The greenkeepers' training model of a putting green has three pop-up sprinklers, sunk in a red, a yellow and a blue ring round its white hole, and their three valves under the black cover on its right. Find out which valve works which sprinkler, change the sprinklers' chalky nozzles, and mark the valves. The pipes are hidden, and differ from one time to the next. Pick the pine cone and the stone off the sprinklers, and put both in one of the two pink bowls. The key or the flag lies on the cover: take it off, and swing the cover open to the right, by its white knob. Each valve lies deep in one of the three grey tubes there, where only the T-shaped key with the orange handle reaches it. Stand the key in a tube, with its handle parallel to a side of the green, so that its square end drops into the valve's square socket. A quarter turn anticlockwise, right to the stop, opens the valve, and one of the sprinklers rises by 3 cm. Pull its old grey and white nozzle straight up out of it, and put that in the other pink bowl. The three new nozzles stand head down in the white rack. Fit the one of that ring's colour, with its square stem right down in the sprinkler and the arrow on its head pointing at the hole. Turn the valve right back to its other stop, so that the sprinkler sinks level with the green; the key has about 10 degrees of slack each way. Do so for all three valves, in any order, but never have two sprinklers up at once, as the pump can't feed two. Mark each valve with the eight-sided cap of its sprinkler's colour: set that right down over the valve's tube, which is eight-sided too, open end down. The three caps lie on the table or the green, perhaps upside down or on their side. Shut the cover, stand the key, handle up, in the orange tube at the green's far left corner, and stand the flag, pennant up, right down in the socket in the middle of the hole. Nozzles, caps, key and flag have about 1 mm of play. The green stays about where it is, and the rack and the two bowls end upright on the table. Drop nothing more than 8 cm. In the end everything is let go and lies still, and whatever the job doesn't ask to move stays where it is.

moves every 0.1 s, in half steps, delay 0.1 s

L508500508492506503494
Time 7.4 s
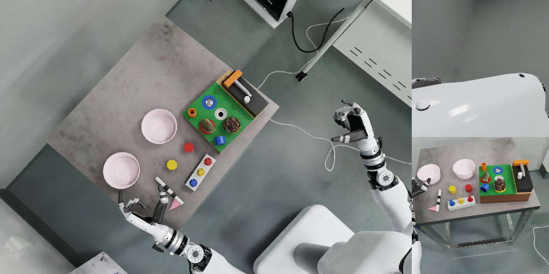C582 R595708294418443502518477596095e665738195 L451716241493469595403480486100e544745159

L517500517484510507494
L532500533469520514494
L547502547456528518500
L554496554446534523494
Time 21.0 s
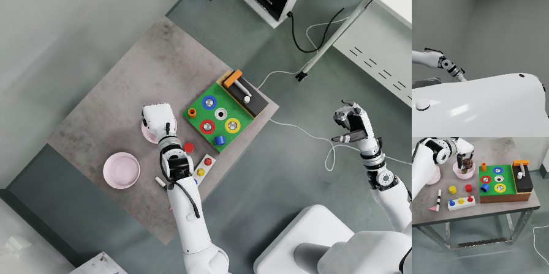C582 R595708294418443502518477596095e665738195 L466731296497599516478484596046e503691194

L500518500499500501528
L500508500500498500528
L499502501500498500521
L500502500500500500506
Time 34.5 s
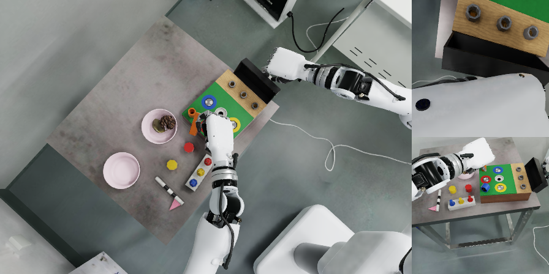C582 R551725332469594486416480550010e653701296 L502708286465586537534475590011e492683173

R501490501 L521492504497502568492
R503480503 L523492506497502574492
R499458499497498503500 L523492506497502576492
R493442496494496503500 L523494506496502578492
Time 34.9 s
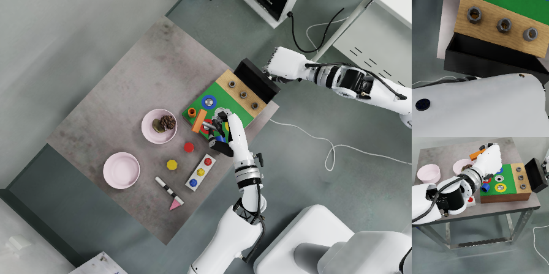C582 R551723331469594484416481550010e652700296 L504705287427557536541496591011e495680180

R468430479490492504507 L523494506496502578492
R442420459483490506507 L521496504496502575492e524508547
R419414439479484507513 L520496506497500576492e525512542
R405408431476482510513 L516498504497500576492
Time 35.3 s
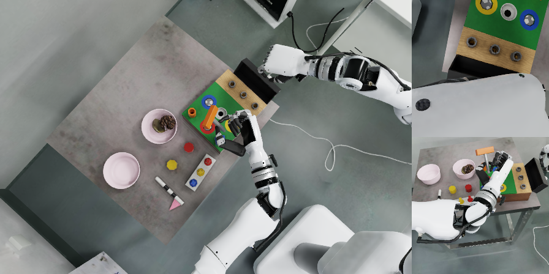C582 R545711325469591471413485547013e644695298 L508702288407508536537521591011e499680191

R400408425476480510517 L516500504496500569492
R400410422476480510513 L510496504497498565492
R403416422475480508511 L508498503499500547492
R408420422476482507507 L506500503499500530492
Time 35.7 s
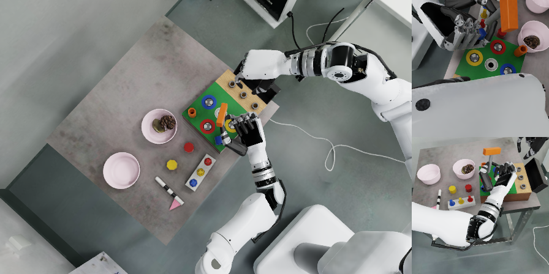C582 R527696310470581450408489538030e625689299 L511701289414464536522537590011e504681197

R427446429482486507505 L500498500499498516492
R444470435489488506500
R468502453493494501500
R483518463
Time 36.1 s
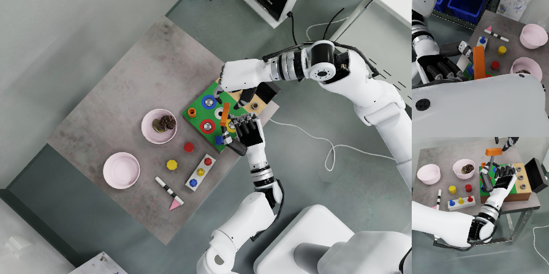C582 R514688297472574438405490530033e612684295 L512701289418456536519539590011e505680199

R493524476
R496520484
R499510493500502500465
R499506496500502500465
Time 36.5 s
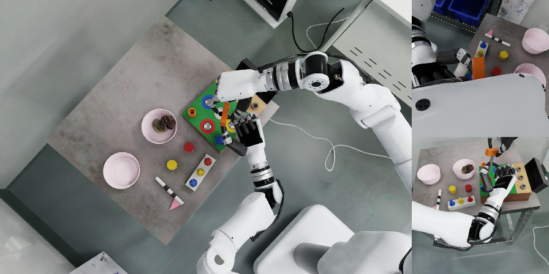C582 R512691293473573437405490530024e611687295 L512701289418456536518539590011e505680199

R499502501501502501488
R499500501501500501488
R499500501501500499488
hold
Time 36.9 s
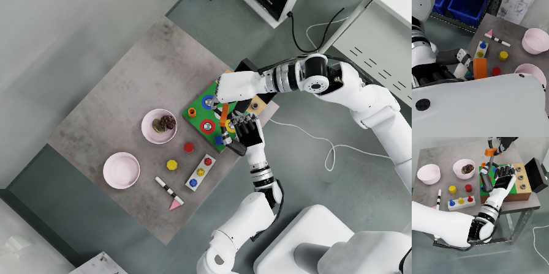C582 R512691292472573437405490530016e611688294 L512701289418456536518540590011e505680199

Re493506496
Re496508496
hold
L501502501500500500522
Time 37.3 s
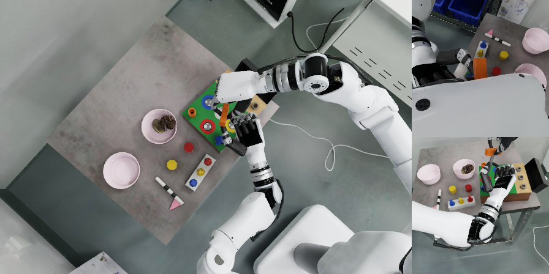C582 R512691292473573437405490530016e610688294 L512701289418456536518540590011e505680199

L503502500500500500522
L504502499500502500514
L503504497
L507508496
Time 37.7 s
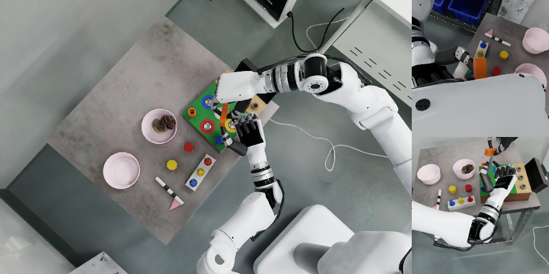C582 R512691292473573438405490530016e610688294 L512701289418455536518539590024e505681199

L513510493
L530520484
L542526480
L540526483
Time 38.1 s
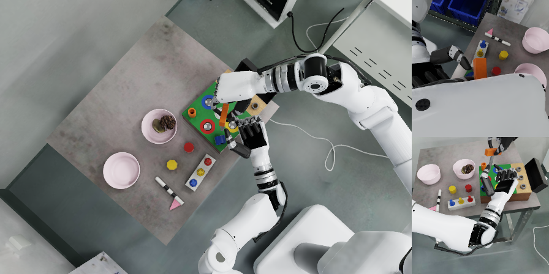C582 R512692292473573438405490530016e610688294 L516702287418455536518539590024e506683200

L530520487
L513512493
L504508499e499514496
L501504499e499512496
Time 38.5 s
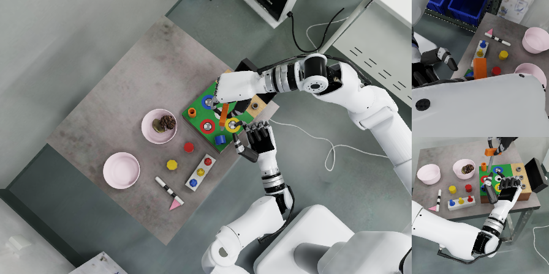C582 R512692292473573438405490530016e610688294 L521705285418455536519539590024e507686201

L499504499
hold
L499504499
L499504499
L499504499
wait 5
L492500494496496490500
L484498490493494482500
